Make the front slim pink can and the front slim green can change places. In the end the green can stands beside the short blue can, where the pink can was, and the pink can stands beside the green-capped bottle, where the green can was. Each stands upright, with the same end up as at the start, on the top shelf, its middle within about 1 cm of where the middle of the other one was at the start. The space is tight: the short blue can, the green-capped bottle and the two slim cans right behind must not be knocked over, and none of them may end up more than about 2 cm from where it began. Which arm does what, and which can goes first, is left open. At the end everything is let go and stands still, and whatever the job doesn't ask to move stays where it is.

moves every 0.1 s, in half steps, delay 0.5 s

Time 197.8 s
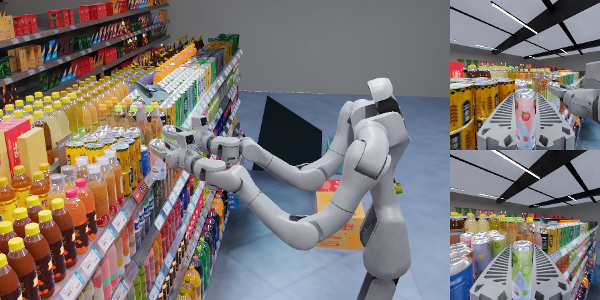C520 R442654715429497571571501571053e581686660 L439655666436502577577501564053e557688562 E500521

R509494525 L500502524
R509494527 L501502528
R509494525 L499500529
R509496525 L499500529
R509496527 L499500529
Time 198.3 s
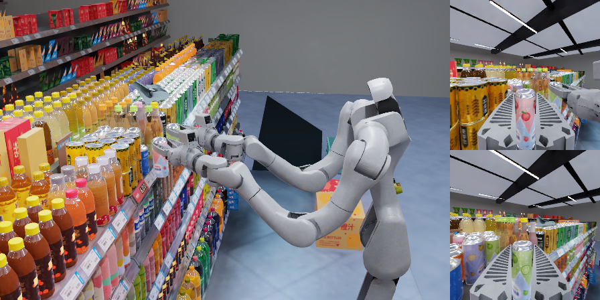C520 R445654720430496571571501570053e583688662 L440655673436503577577501564053e556688566 E500521

R509494527 L501500528
R508494523 L500500522
R508494519 L498500523
R505494517 L495502525
R505494517 L495500529
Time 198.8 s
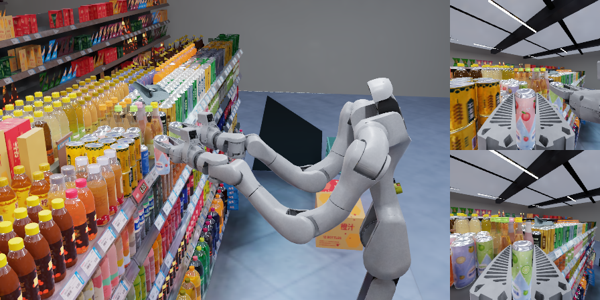C520 R447654727430496571571501570053e584690665 L440655681436503577577501564053e555687570 E500521

R506494519 L495500529
R506494519 L495500529
R506494519 L495500529
R506494519 L495500527
R505494515 L496500523
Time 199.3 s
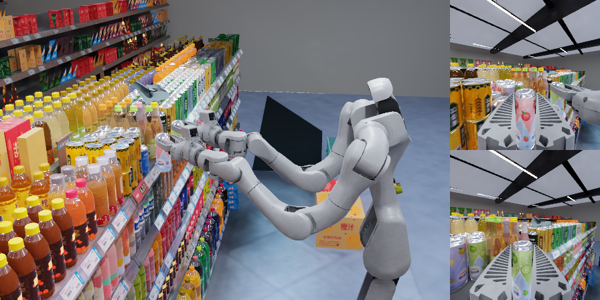C520 R448654732430496571571501570053e585691667 L440655687436503577577501564053e553686574 E500521

R503494508 L490500522
R500494502 L484500523
R500494500 L482500526
R500494500 L484498525
R500494500 L484498525
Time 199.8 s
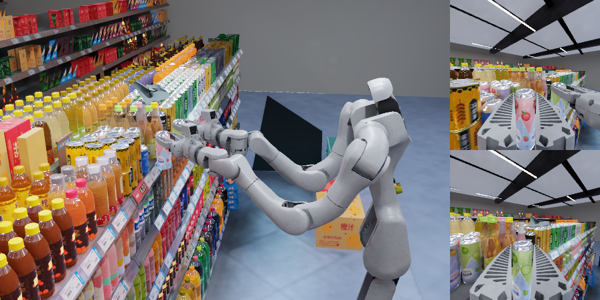C520 R450654737430496571571501570053e585692669 L440656694436503577577501564053e552684579 E500521

R500494500 L482498526
R502494502 L482500526
R502494502 L486500521
R502496502 L485500517
L483498515
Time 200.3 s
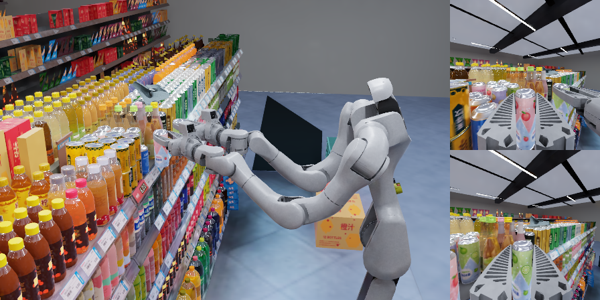C520 R450654737430496571571501570053e585692670 L436656701436503577577501564053e549681583 E500521

L482498513e480476500
L482498511e479476498
L479500506
L483500507
L491498508
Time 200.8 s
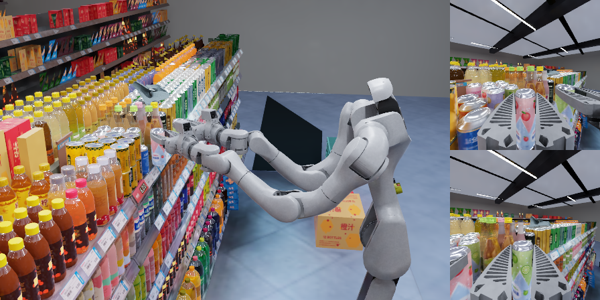C520 R449653737430496571571501571053e585692670 L432656706436503577577501564053e545677586 E500521

L493498507
L491500508
L491502508
L493500507
L493500507e487484496
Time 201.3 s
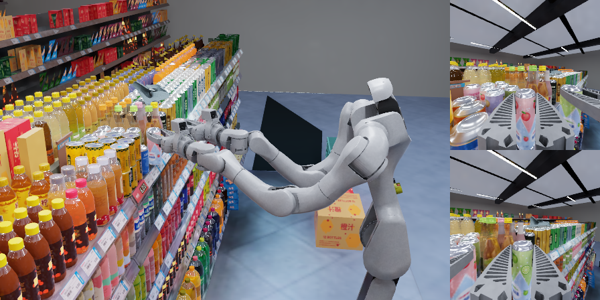C520 R450653737430496571571501570053e585692670 L428656708436503577577501564053e542673587 E500521

L494500509e487482494
L487500498
L490502500
L492504503
L493504505
